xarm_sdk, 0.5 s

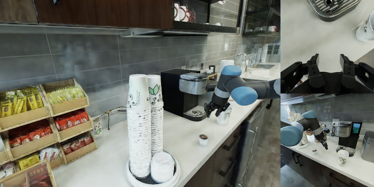R 558 -228 126, 31 -16 -94, -46 -89 0, 46. Camera 164 510 516, 81 -51 -31, -55 -83 -6
arm.set_servo_cartesian([558.0, -228.0, 126.4, 179.8, -20.5, -27.4])
arm.set_gripper_position(460)

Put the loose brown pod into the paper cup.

arm.set_servo_cartesian([512.9, -89.4, 89.9, 180.0, -21.9, -24.9])
